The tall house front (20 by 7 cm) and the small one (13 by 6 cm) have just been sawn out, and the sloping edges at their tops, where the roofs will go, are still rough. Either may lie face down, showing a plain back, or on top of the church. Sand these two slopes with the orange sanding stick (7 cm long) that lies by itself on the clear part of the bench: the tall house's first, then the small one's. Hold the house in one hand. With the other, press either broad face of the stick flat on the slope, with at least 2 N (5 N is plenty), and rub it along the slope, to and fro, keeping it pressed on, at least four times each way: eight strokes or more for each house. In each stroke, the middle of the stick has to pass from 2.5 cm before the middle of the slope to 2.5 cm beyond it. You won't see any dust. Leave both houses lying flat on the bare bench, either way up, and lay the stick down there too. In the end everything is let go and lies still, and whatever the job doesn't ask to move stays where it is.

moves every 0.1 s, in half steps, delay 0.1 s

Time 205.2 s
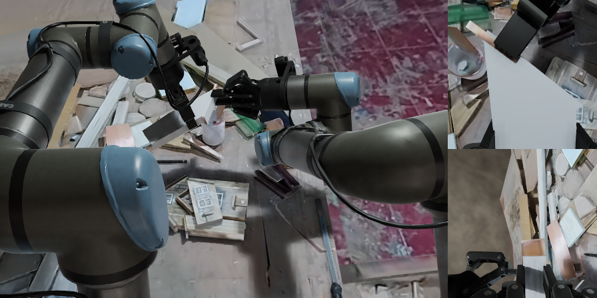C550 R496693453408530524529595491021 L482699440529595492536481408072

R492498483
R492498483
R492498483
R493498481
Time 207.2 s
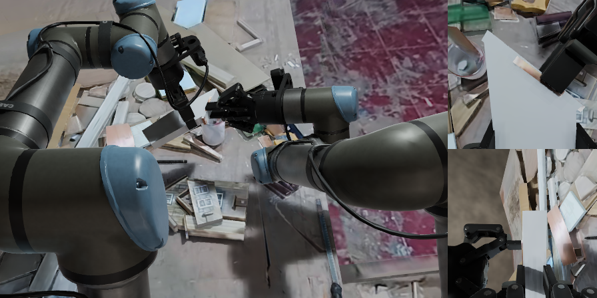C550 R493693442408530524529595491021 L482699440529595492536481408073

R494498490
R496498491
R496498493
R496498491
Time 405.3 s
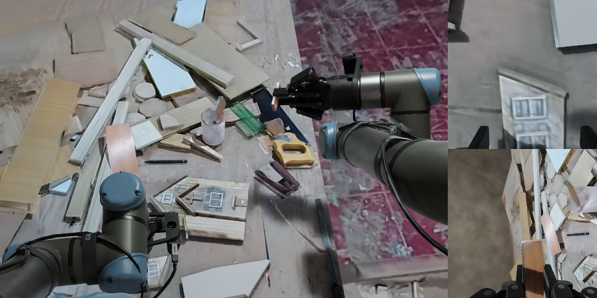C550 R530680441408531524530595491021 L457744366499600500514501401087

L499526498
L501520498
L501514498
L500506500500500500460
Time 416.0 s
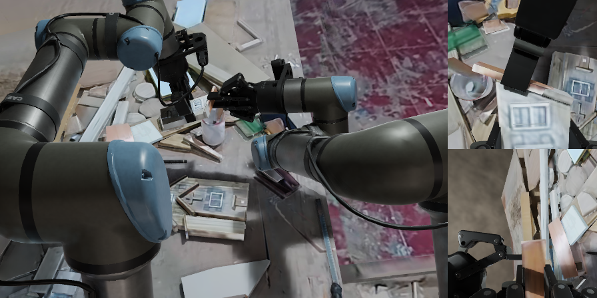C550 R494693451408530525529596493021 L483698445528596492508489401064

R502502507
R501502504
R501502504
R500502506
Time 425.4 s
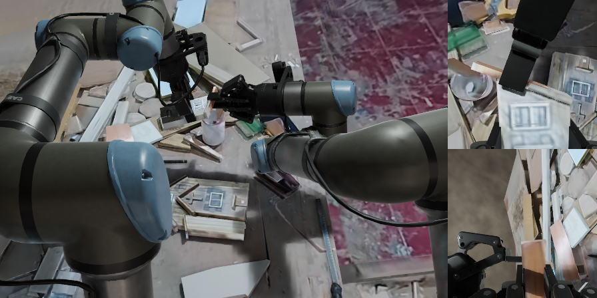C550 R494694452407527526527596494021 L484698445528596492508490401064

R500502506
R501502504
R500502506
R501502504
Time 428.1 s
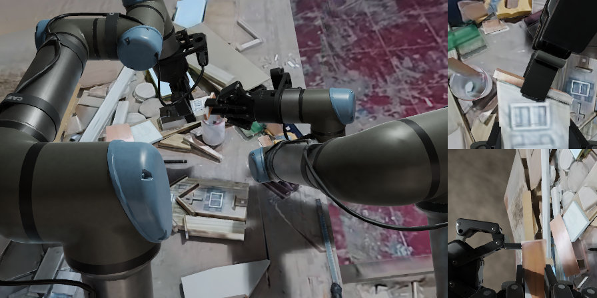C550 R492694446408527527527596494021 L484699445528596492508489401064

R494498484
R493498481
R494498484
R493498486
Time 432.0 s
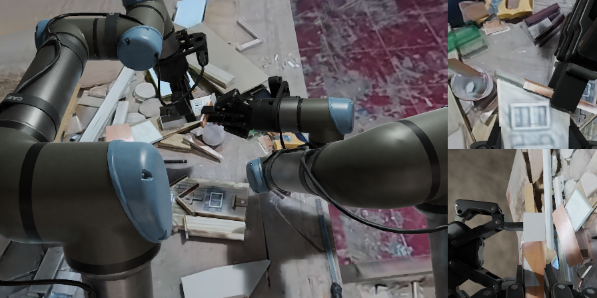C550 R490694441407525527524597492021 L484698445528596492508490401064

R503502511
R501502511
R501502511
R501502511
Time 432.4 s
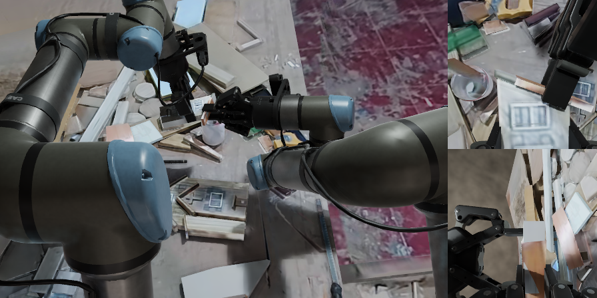C550 R491694443407525527524597492021 L484698445528596492508490401064

R503502511
R503502511
R503502511
R504502509
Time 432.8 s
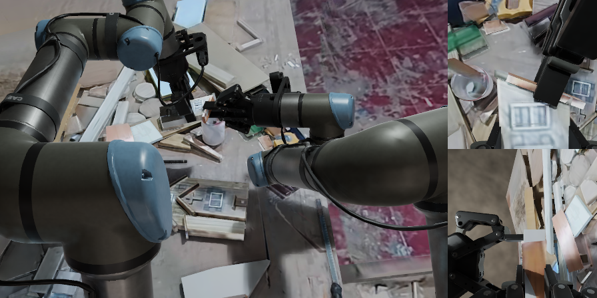C550 R491694445407525527524597492021 L484698445528596492508490401064

R502502509
R502502509
R501502511
R503502511
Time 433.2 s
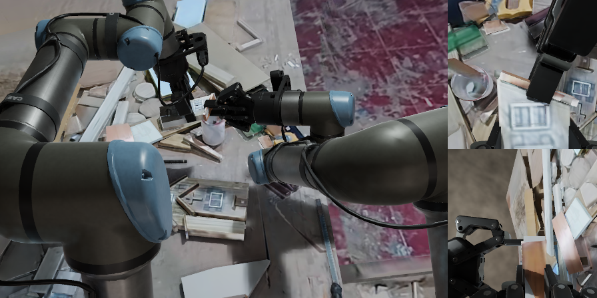C550 R492694446407525527524597492021 L484698445528596492508490401064

R503502511
R503502511
R503502511
R501502511
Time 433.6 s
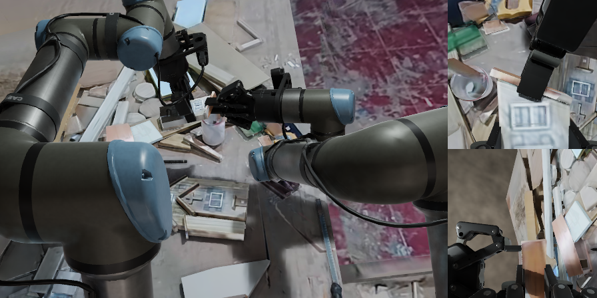C550 R492694448407525527524597492021 L484698445528596492508490401064

R501502511
R501502511
R504502509
R502502509
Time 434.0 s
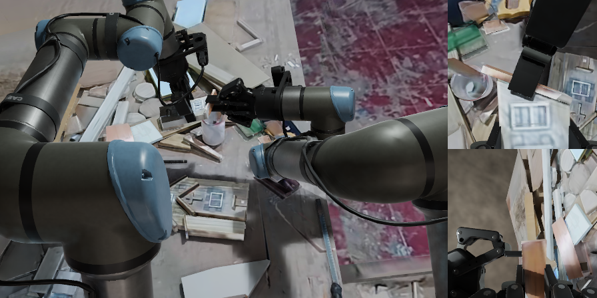C550 R493694450407525527524597492021 L484698445528596492508490401064

R502502509
R502502509
R502502507
R500502506
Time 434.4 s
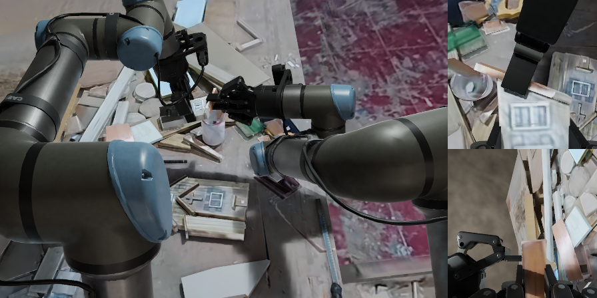C550 R493694451407525527524597492021 L484698445528596492508490401064

R500502506
R500502506
R501502504
R501502504
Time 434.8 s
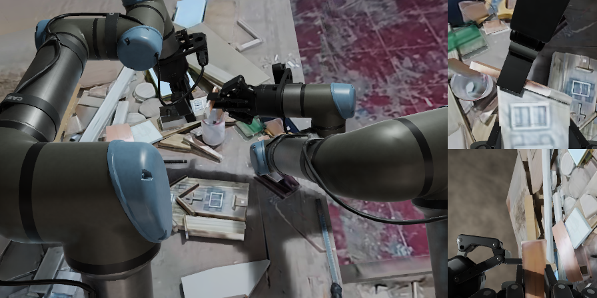C550 R493694452407525527524597492021 L484698445528596492508490401064

R502502507
R502502507
R502502507
R500502506
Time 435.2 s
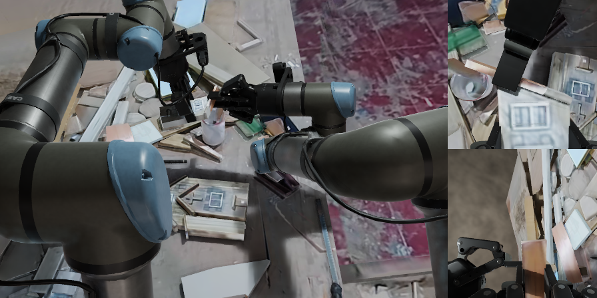C550 R494694453407525527524597492021 L484698445528596492508490401064

R501502504
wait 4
R499502498
R496502493
R495502488
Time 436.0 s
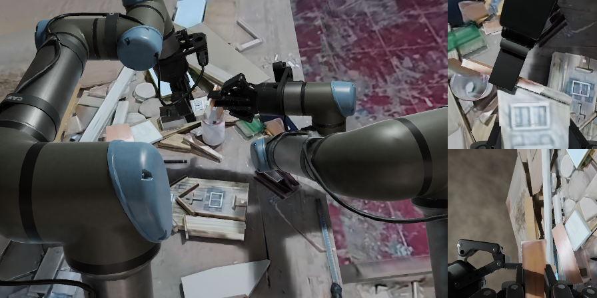C550 R494694454407525527524597493021 L484699445528596492508489401064

R494500484
R492498483
R492498483
R492498483
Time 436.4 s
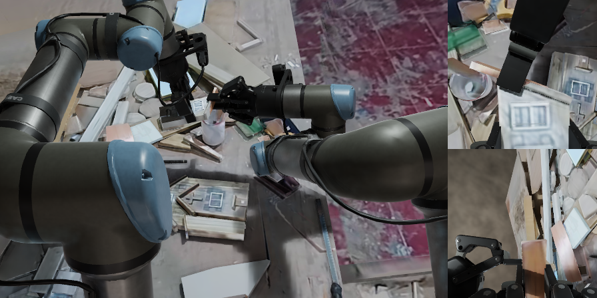C550 R493694452407526527524597492021 L484699445528596492508489401064

R493498481
R492498483
R494498484
R494498484
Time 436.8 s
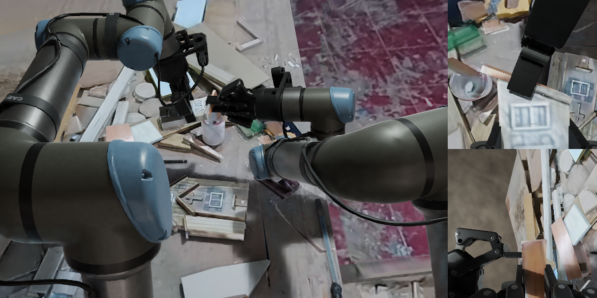C550 R492695449407526527524597492021 L484699445528596492508489401064

R493498481
R492498483
R492498483
R492498483
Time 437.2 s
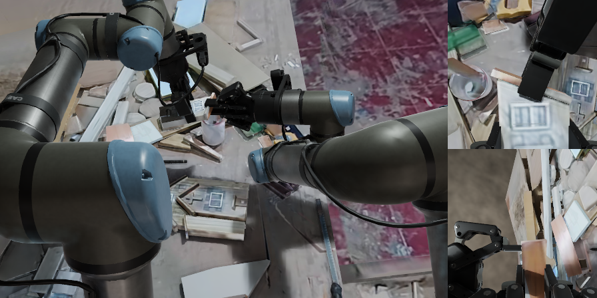C550 R492695447407526528524597492021 L484699445528596492508489401064

R492498483
R492498483
R492496483
R494496484
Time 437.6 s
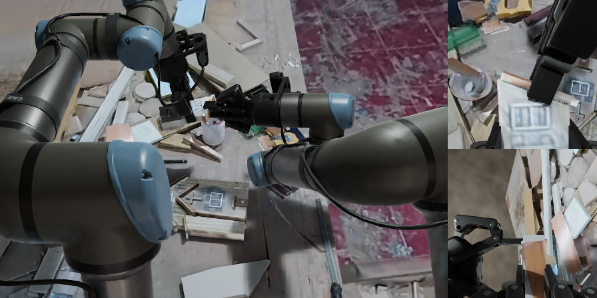C550 R491694445407526528524597492021 L484699445528596492508489401064

R493498486
R493498486
R495498488
R495498488
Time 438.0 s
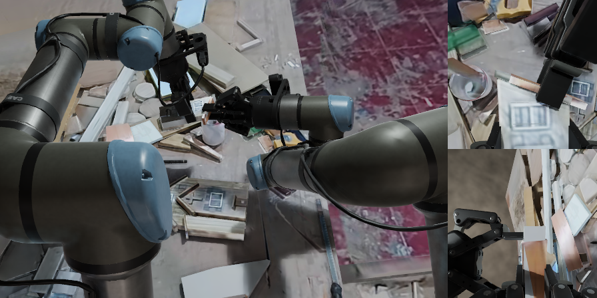C550 R491694443407526527524597492021 L484699445528596492508489401064

R495498488
R495498488
R494498490
R496498491
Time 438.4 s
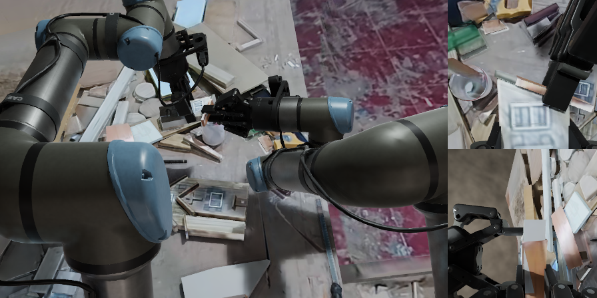C550 R490694442407526527524597492021 L484699445528596492508489401064

R496498491
R494498490
R494498490
R494498490
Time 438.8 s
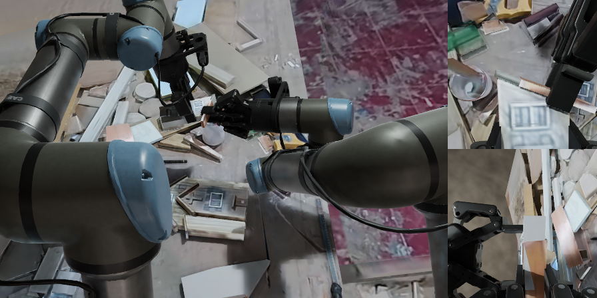C550 R490694441407526528524597492021 L484699445528596492508489401064

R494498490
R496498491
R494498490
R496498491
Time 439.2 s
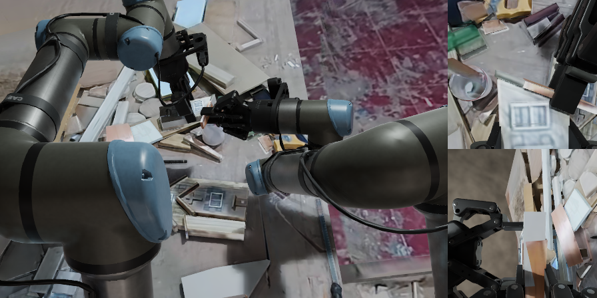C550 R490694440407526527524597492021 L484699445528596492508489401064

R495498495
R497498495
R497498497
R497498497
R497498497
R497498497
R497498497
R497498497
R497498497
R497498497
R497498497
R497498497
R497498497
R498498499499500502490
R499498504497500503490
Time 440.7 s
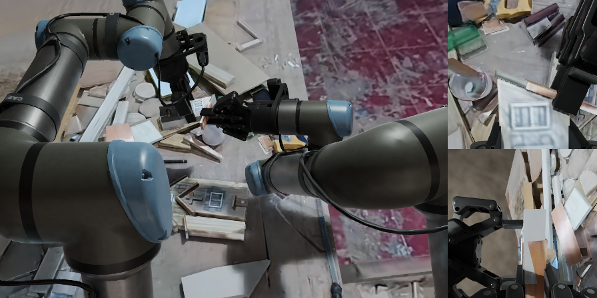C550 R490694440407526527524597492021 L484699445528596492508489401064

R500498506
R502500509
R502502509
R503502511
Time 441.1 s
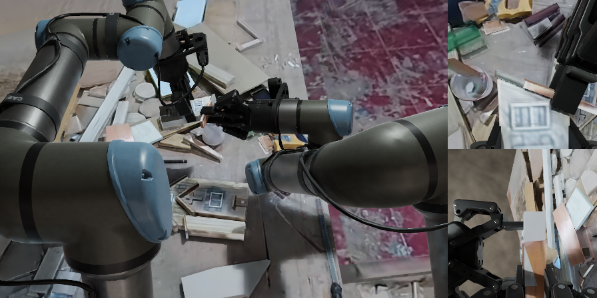C550 R490694441407524527523597491021 L484698445528596492508490401064

R503502511
R503502511
R501502511
R501502511
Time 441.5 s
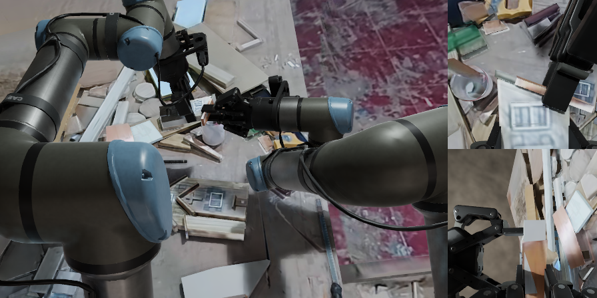C550 R490694443407524527523597491021 L484698445528596492508490401064

R501502511
R504502509
R504502509
R503502511
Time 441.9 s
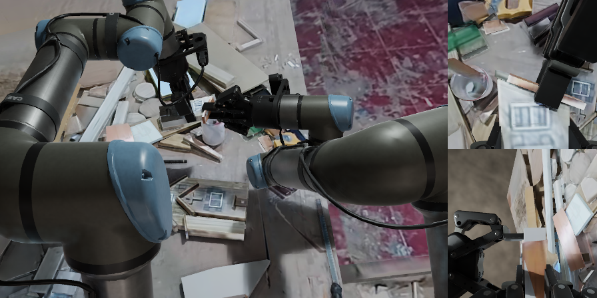C550 R491694444407524527523597491021 L484698445528596492508489401064

R501502511
R501502511
R502502509
R503502511
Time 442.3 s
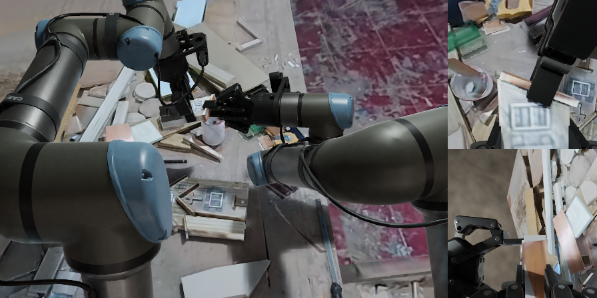C550 R491694446407524527523597491021 L484698445528596492508490401064

R503502511
R503502511
R501502511
R503502511
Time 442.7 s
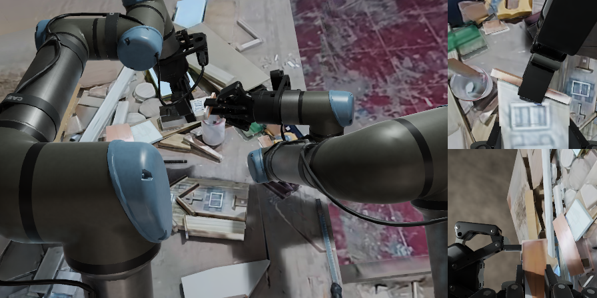C550 R492694448407524527523597491021 L484698445528596492508490401064

R503502511
R504502509
R502502509
R502502509
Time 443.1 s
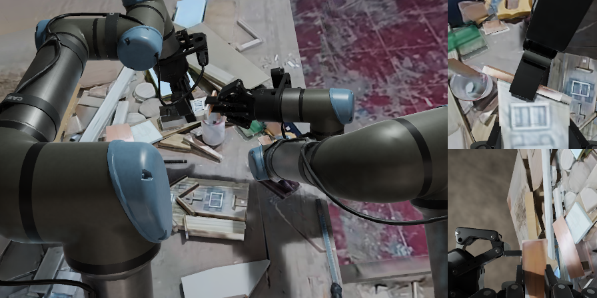C550 R492694450407524527523597491021 L484698445528596492508489401064

R502502509
R502502509
R502502509
R502502507
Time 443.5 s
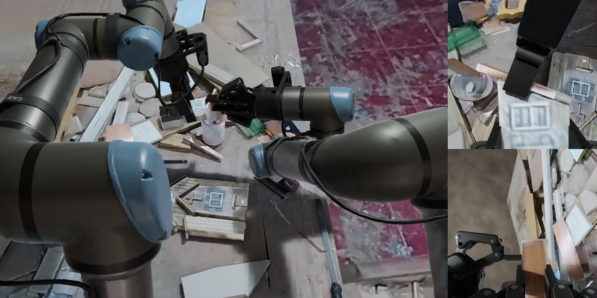C550 R492694451407524527523597491021 L484698445528596492508490401064

R500502506
R500502506
R500502506
R502502507
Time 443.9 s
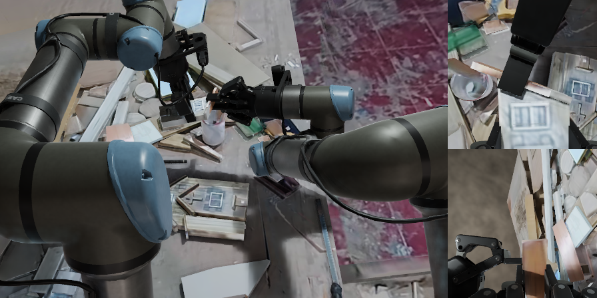C550 R493694452407524527523597491021 L484698445528596492508490401064

R502502507
R502502507
R501502504
R501502504
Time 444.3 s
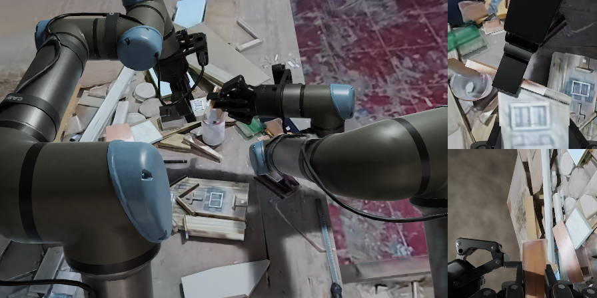C550 R493695453407524527523597491021 L484698445528596492508489401064

R500502506
R501502504
hold
hold
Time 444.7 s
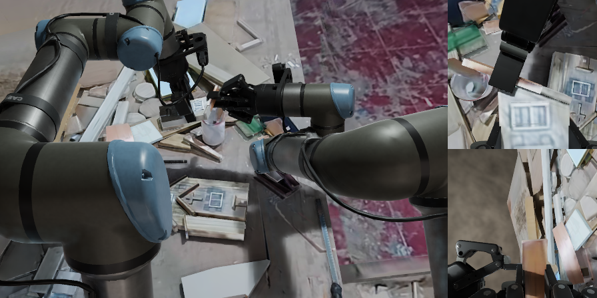C550 R493695454407524527523597491021 L484698445528596492508490401064

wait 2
R499500496
R496500493
R495500488
R493498486
R492498483
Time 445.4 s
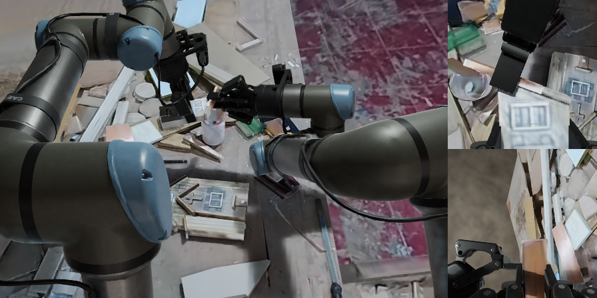C550 R493695453407525528523597491021 L484699445528596492508489401064

R492498483
R492498483
R493498481
R492498483
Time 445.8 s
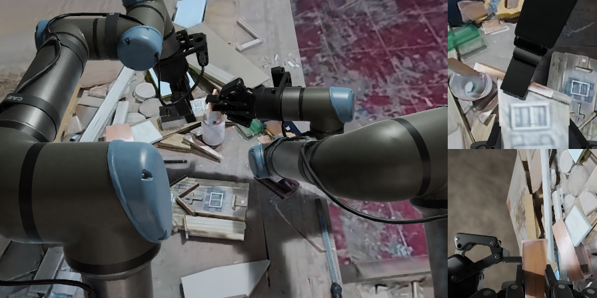C550 R492695450407525528523597491021 L484699445528596492508489401064

R492498483
R492498483
R493498481
R492496483
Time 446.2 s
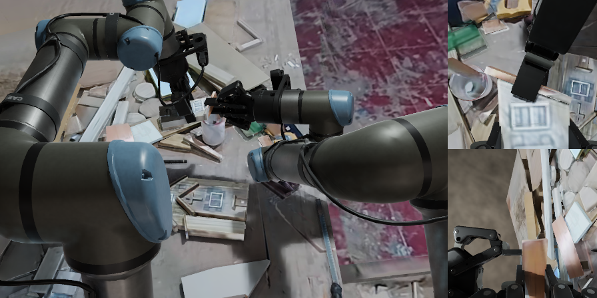C550 R492695448407525528523597491021 L484699445528596492508489401064

R494496484
R492496483
R493498481
R494498484
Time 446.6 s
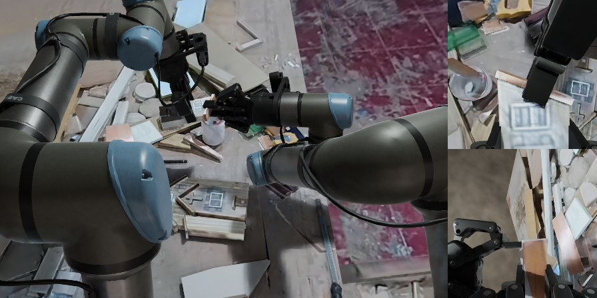C550 R491695446407525528523597491021 L484699445528596492508489401064

R494498484
R493498486
R493498486
R493498486
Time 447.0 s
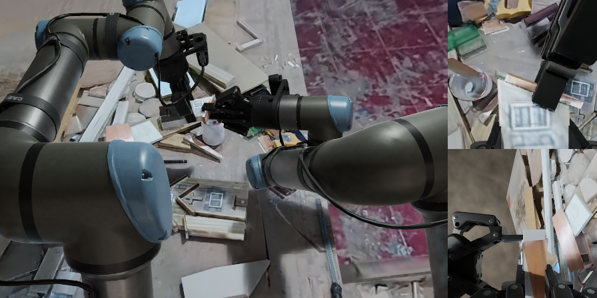C550 R490695444407525528523597491021 L484699445528596492508489401064

R495498488
R495498488
R494496490
R495496488
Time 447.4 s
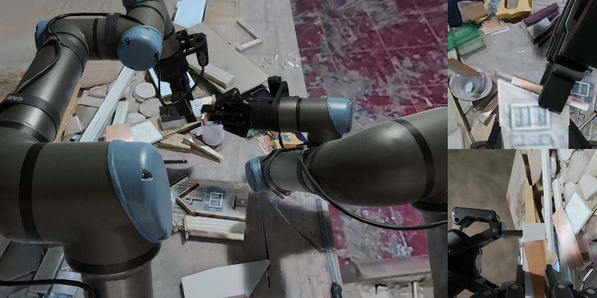C550 R490695442407525528523597491021 L484699445528596492508489401064

R494496490
R494498490
R496498491
R494498490
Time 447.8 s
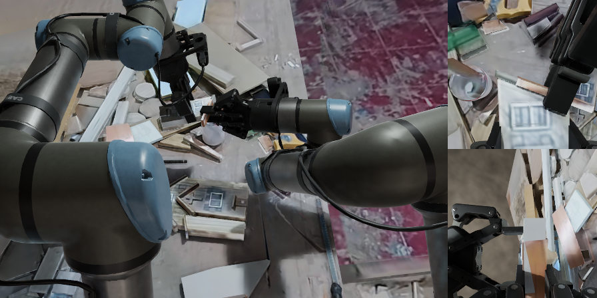C550 R490695441407525528523597491021 L484699445528596492508489401064

R494498490
R494498490
R494498490
R494498490
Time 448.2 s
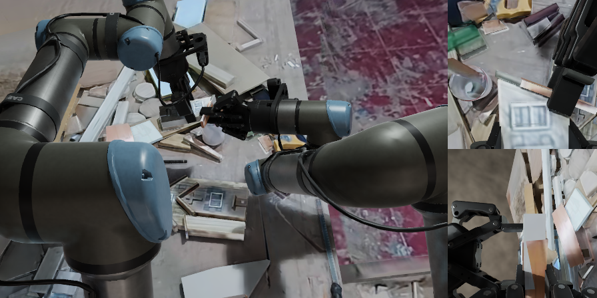C550 R489695440407525528523597491021 L484699445528596492508489401064

R494498490
R496498491
R496498493
R497498495
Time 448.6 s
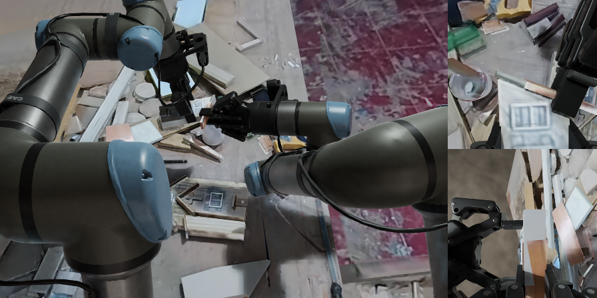C550 R489695440407525528523597491021 L484699445528596492508489401064

R497498495
R497498495
R497498495
R497498495
R497498495
R497498495
R497498497
R497498497
R497498497
R497498497
R497498497
R495498495
R496498493499500502490
R496498493
R496498493
R497500495
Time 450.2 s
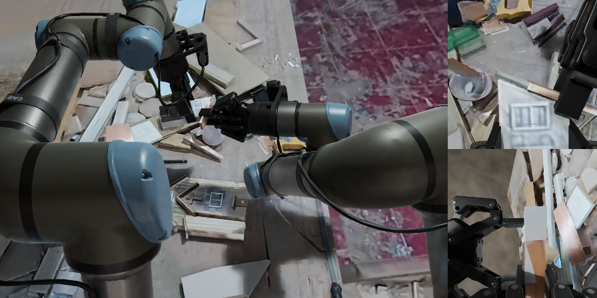C550 R489694439407524528522597491021 L484699445528596492508489401064

R497500495
R498500499
R499502504
R500502506
R502502509
R503502511
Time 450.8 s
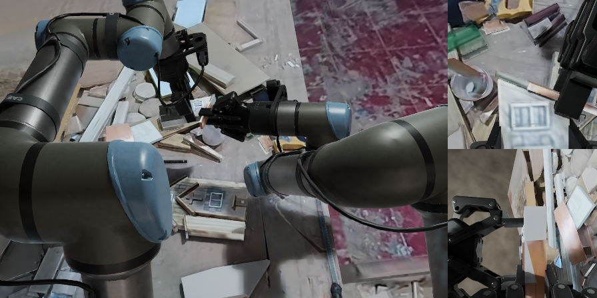C550 R489694440407524527522597491021 L484698445528596492508490401064

R503502511
R503502511
R501502511
R501502511
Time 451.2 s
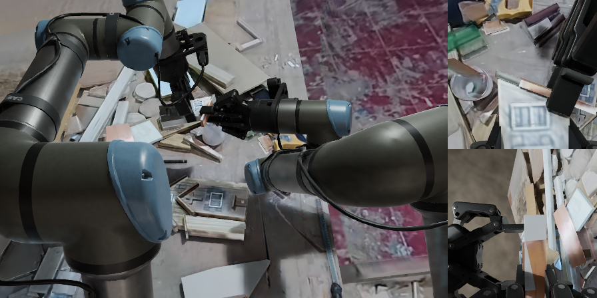C550 R489694442407524527522597491021 L484698445528596492508490401064

R501502511
R503502511
R503502511
R503502511
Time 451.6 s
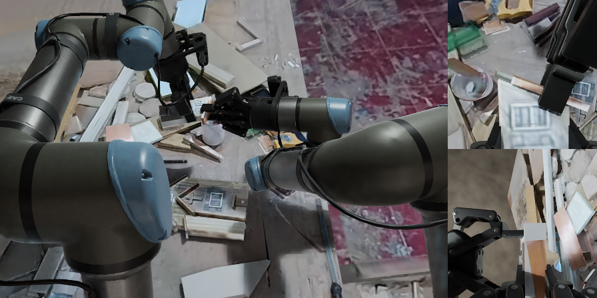C550 R490694444407524527522597491021 L484698445528596492508490401064

R502502509
R504502509
R503502511
R503502511
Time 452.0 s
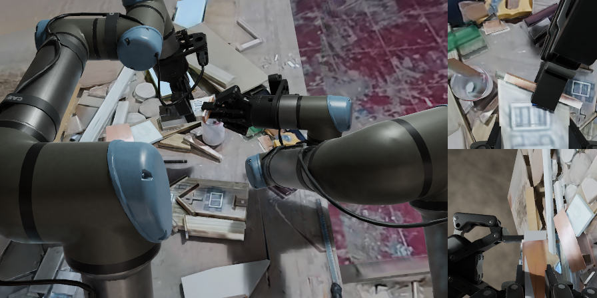C550 R490695445407524527522597491021 L484698445528596492508490401064

R501502511
R501502511
R503502511
R503502511
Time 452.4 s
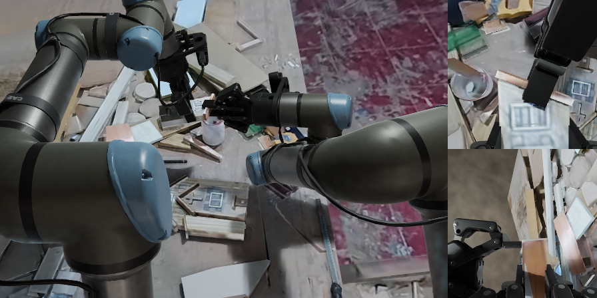C550 R491695447407524527522597491021 L484698445528596492508490401064

R503502511
R501502511
R501502511
R501502511
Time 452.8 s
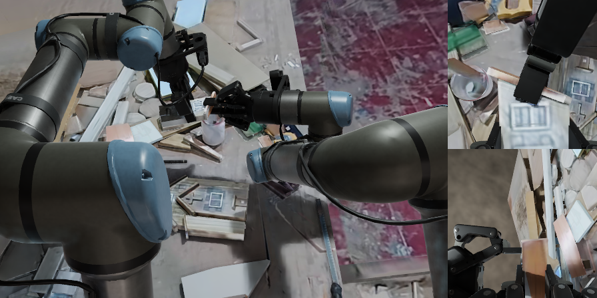C550 R491695449407524527522597491021 L484698445528596492508490401064

R503502511
R504502509
R502502509
R502502507
